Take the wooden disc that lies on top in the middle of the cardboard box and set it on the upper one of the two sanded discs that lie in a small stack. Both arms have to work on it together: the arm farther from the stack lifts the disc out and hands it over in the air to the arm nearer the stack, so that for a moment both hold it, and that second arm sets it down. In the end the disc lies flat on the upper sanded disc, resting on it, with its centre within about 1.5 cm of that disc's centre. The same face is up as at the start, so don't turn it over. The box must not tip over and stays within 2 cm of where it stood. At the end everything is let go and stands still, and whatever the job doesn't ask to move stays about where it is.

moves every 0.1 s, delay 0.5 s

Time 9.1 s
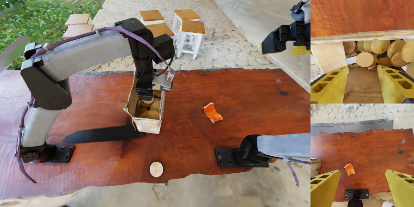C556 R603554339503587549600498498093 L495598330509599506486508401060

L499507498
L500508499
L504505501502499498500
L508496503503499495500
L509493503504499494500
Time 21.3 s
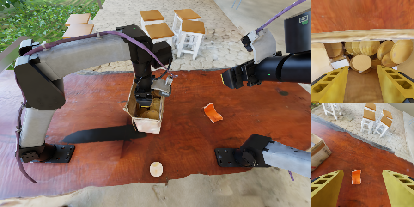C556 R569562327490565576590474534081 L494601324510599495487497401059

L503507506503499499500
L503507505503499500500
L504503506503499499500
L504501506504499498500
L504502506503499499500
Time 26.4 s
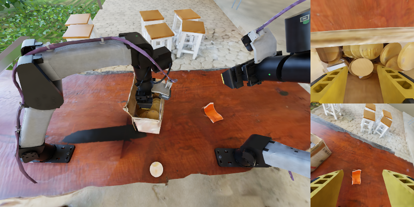C556 R569562327490565576590474534081 L494606325509599495487496401059

L500496502
L500494502
L500491502501502500500
L499490503502504502500
L497491503502506503500
L496495503503507505500
L493499502503508506500
L493500502503506505500
L494499501502504504500
L495498502502502503500
L495498502502501503500
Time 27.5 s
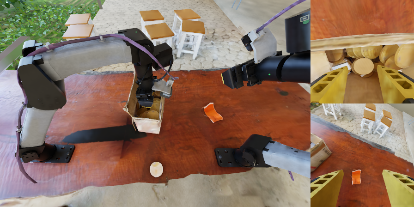C556 R569562327490565576590474534081 L496603325511599496484498401059

L496498502502500503500
L496498502
L496498502
L496498502
L497498502
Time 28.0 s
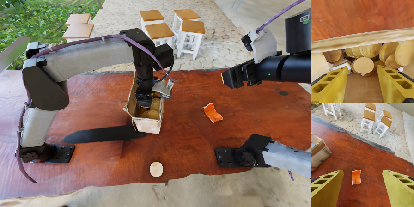C556 R569562327490565576590474534081 L495604325508600496478498402059

L497498502
L497498502
L497498502
L497498502
L497498502
L497498502
L497498502
L497498502
L497498502
L497498502
L497497502
L497498502
L497499501
L497499501
L498499501
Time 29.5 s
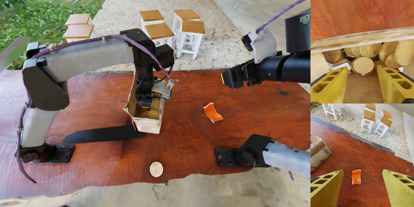C556 R569562327490565576590474534081 L495604325507600497478499402059

L498500501
hold
hold
L499502501
L499504501
L499505501
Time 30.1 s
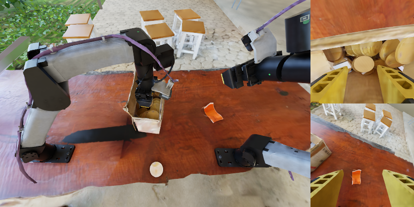C556 R569562327490565576590474534081 L494603325506600498478499402059

L499507501
L500508501
L501507501
L502506502
L503506502
L504506503
L505504503
L504505503
L504506502
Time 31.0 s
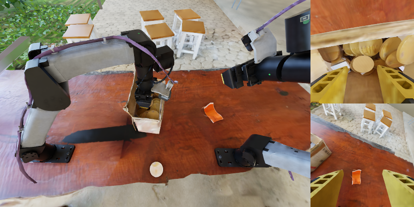C556 R569562327490565576590474534081 L493605325504600497478498402059

L500500500500500500500
hold
L501499501
hold
hold
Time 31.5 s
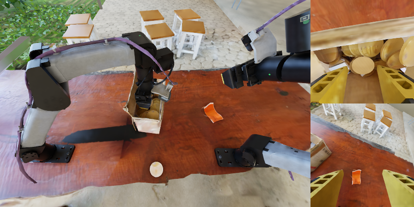C556 R569562327490565576590474534081 L493606325504600497478498402059

L500501500500500499500
L501502499
L501504499500500498500
L502505500501500498496
L501506499
L500503498
L500501497
L499500496
L499501496
